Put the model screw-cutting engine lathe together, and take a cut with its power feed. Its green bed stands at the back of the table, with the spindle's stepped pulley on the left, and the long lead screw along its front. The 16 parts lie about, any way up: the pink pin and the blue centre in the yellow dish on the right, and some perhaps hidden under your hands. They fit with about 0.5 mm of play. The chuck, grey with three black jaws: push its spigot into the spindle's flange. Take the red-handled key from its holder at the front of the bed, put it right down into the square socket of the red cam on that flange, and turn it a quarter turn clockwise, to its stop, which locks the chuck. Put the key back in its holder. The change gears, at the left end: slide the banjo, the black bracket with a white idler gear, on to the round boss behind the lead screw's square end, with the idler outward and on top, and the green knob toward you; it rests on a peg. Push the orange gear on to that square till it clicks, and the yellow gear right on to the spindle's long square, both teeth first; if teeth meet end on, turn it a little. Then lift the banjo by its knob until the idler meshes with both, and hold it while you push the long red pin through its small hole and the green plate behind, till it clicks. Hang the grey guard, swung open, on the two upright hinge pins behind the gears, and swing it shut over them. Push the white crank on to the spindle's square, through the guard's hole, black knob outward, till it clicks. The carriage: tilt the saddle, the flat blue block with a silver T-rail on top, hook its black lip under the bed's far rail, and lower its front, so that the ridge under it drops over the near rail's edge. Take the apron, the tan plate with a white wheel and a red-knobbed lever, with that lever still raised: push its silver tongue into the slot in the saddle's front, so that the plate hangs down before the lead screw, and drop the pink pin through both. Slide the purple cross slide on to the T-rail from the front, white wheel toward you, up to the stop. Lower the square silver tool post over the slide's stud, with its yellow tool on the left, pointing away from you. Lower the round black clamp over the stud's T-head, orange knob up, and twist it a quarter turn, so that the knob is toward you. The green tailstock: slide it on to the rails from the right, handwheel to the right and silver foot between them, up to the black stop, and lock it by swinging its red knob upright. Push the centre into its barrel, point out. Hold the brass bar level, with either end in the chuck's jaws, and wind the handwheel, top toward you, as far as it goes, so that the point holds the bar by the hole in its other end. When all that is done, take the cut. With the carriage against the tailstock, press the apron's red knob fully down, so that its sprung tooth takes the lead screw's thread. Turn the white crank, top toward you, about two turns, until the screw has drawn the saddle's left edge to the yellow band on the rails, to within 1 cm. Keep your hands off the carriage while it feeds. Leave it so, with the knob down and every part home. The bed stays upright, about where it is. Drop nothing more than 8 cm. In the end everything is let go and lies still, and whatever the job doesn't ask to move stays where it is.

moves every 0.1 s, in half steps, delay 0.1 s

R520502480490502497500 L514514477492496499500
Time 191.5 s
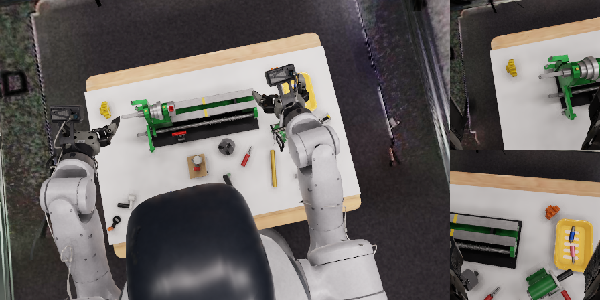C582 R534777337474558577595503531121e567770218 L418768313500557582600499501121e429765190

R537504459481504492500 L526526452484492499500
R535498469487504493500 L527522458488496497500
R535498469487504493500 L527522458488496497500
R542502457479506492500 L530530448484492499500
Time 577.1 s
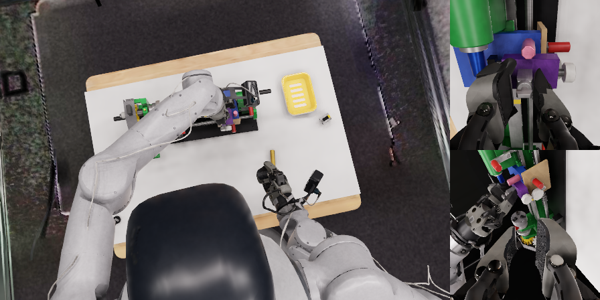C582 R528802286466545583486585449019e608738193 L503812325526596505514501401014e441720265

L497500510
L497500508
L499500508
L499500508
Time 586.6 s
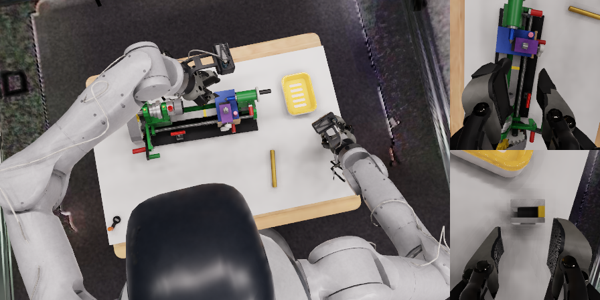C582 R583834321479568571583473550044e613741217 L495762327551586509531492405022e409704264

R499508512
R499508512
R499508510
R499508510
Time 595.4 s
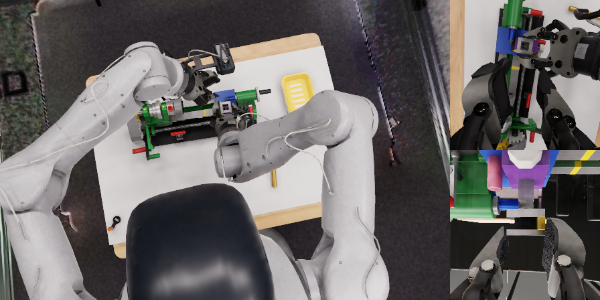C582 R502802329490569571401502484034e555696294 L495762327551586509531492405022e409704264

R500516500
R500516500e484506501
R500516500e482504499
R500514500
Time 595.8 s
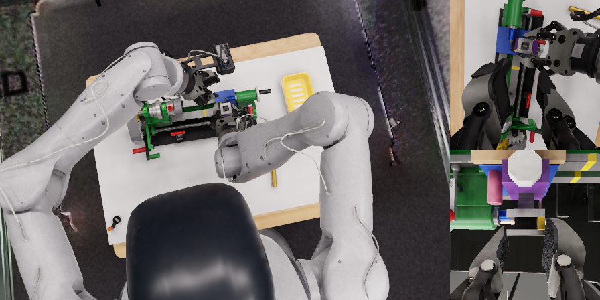C582 R502805329490570571401501484034e553698294 L495762327551586509531492405022e409704264

R500514500
R500512500
R498510500
R498508500
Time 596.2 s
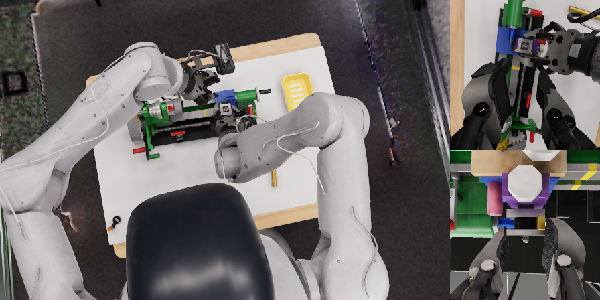C582 R502808329490570571401502484034e552699294 L495762327551586509531492405022e409704264

R500506500
R500506500
R500504500
R498502500
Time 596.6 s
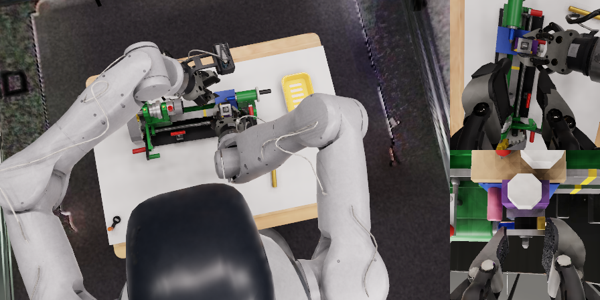C582 R502809329490570571401502484034e551700294 L495762327551586509531492405022e409704264

R498502500
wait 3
R500502500500500500514
R500500500500500500508
R500500500500500500505
hold
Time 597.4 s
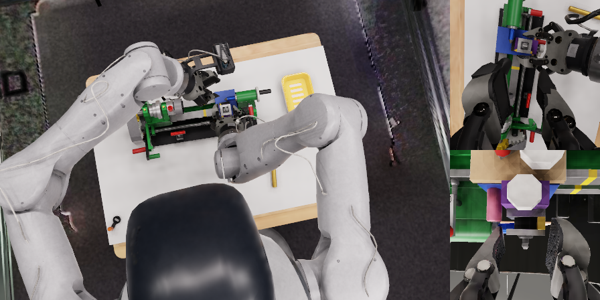C582 R502809329490569571401502484042e551700294 L495762327551586509531492405022e408705264

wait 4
R501484484 L494510479502498504500
R505468466 L489520459505498510500
R507450464497496508500 L486528447507500515500
R510436473493492513500 L486528445507498517500
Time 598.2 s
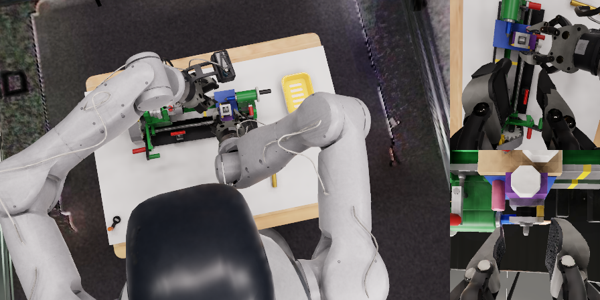C582 R502805325489570571401501484041e554697293 L494764322546588512533496406022e405705262

R523430486488490519500 L486528449507500517500
R533430495488490525500 L486528451507502515500
R530450500493496517500 L489520467505500508500
R536458497491494517500 L489520465505500510500
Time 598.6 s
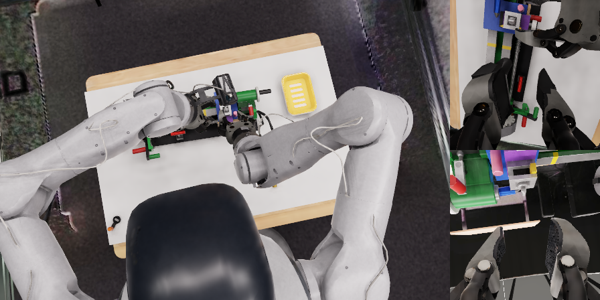C582 R505792321473572564404485476041e568684291 L491769313537591517534504406022e401705260

R539456487486488525500 L483524459507500515500
R545464496490494519500 L480532444507502517500
R534478501495498512500 L475536442509502519500e485514489
R522488498495498510500 L475538438509504519500e489514491
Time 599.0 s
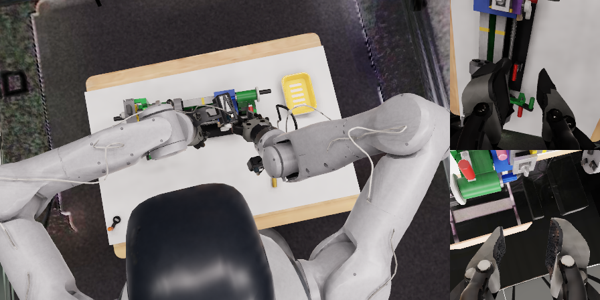C582 R511785319459572556409470471041e581675284 L488774304527594523533513407022e399705259

R516494499498498506500 L486528455505502512500
R514494497498498506500 L479528458505504512500
R516492495495496508500 L472534454507506517500
R520490496493498507500 L466540443507508519500
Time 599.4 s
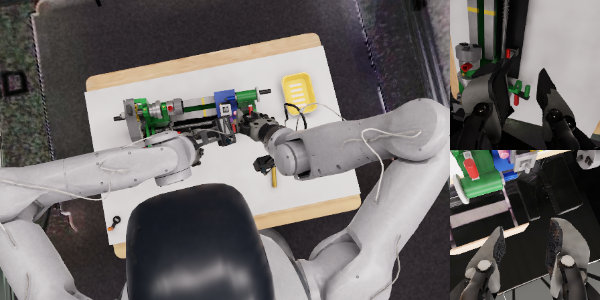C582 R514784318453571553412464470041e586673281 L483780295517594528530522407022e397707257

R516492499496500506500 L479528460503504512500
R514494499498498506500e527500484 L475528462501506510500
R516496495497496508500 L465534459505510512500e494488498
R520494496495498510500 L458542446505510516500e496486500
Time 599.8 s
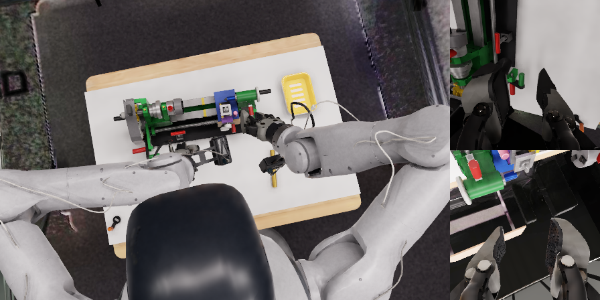C582 R516783317448570549414459468041e591672278 L478787286510595531523528407022e396707256

R516496501496500506500 L473526468505506512500
R516496503498498506500 L470526470501508510500
R516494497497496508500 L459532465501514510500
R524496498495498508500 L450538454499514512500
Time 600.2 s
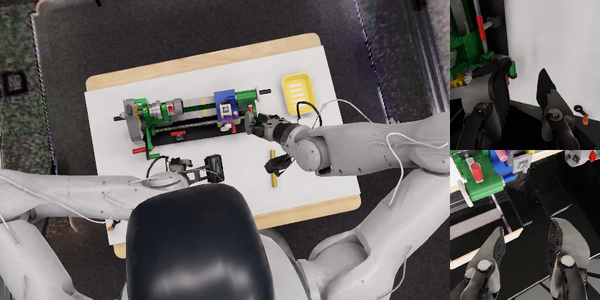C582 R519782315443568546418453467041e595671275 L471793279504594533514532406022e395706256

R516496501498500506500 L466524469499508508500e494488498
R516496501498498506500 L466524471498510506500e489486493
R516496497495496510500 L454528470497514508500
R522498500495498508500 L443536461495516508500
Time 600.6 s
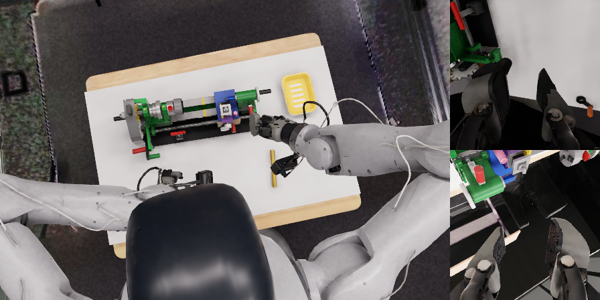C582 R522781314438567542421448467041e599671272 L463799272501595532504532405022e392704254

R516500501 L464524475498510504500
R516498501498498506500 L460522475496510504500
R516496497495496510500 L450526470494516502500
R524498500495498510500 L437532465492516503500
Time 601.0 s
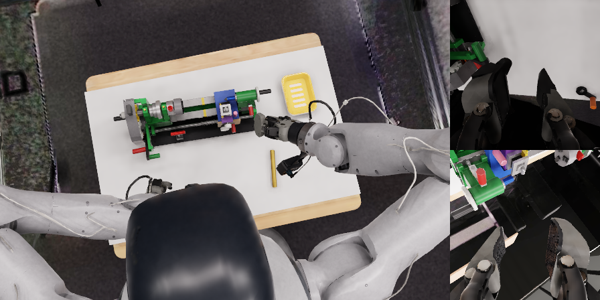C582 R524781313434564538425443467041e601671270 L455804266502596529493529405022e386703249

R516500501 L458520477494508502500
R516502501498498504500 L458518477492508499500
R514502495495496508500 L448522472490516497500
R520504498495496510500 L434526469488516497500
